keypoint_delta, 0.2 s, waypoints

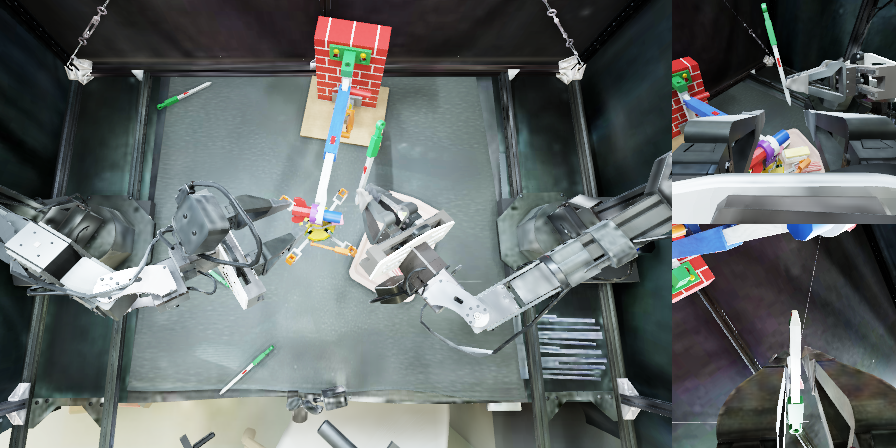R 51 546 177, -59 22 77, -76 -46 -45, 6. L -54 509 130, 82 30 49, 54 -11 -84, 33. Camera 877, 1 97 23, 100 -1 0

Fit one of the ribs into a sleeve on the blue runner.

R497507506490479498501488501 L498471509495475527494481513
